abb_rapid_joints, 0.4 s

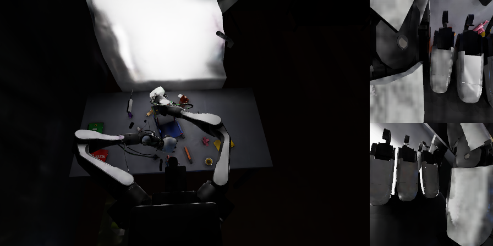R joints -11 -110 98 -65 -37 -4, 557 76 111, -7 25 -97, -95 -31 -2, 3, tips 40 87 66, 41 59 73, 24 76 9, 40 74 -4, 55 73 -17. L joints 34 -67 48 153 -18 -21, 337 72 24, 9 35 -93, -15 -92 -36, 0, tips 33 -83 68, 32 -56 70, 19 -71 12, 33 -72 -1, 47 -71 -13. Camera -169 -33 1194, 48 -3 -88, -4 -100 1
T_ROB_R: MoveAbsJ [-10.8,-110.0,98.1,-65.2,-36.7,-3.9], vmax, fine, tool0;
T_ROB_R: g_MoveTo 2.5;
T_ROB_R: Set_thumb [40.2,86.9,66.1];
T_ROB_R: Set_index [40.6,58.7,72.5];
T_ROB_R: Set_middle [23.8,75.8,8.8];
T_ROB_R: Set_ring [40.0,74.4,-4.0];
T_ROB_R: Set_little [54.9,72.5,-16.8];
T_ROB_L: MoveAbsJ [33.6,-67.5,48.3,153.3,-18.2,-21.2], vmax, fine, tool0;
T_ROB_L: g_MoveTo 0.0;
T_ROB_L: Set_thumb [33.4,-82.9,67.7];
T_ROB_L: Set_index [31.7,-56.2,69.7];
T_ROB_L: Set_middle [18.8,-71.1,11.6];
T_ROB_L: Set_ring [33.1,-72.0,-1.0];
T_ROB_L: Set_little [47.2,-71.1,-13.4];

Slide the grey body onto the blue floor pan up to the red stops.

T_ROB_R: MoveAbsJ [-11.3,-108.0,95.5,-65.7,-36.3,-3.6], vmax, fine, tool0;
T_ROB_R: g_MoveTo 0.0;
T_ROB_R: Set_thumb [40.3,87.0,66.1];
T_ROB_R: Set_index [40.7,58.6,72.6];
T_ROB_L: MoveAbsJ [34.8,-67.8,48.6,152.6,-19.8,-21.2], vmax, fine, tool0;
T_ROB_L: Set_thumb [33.4,-83.5,68.0];
T_ROB_L: Set_index [31.7,-55.8,69.9];
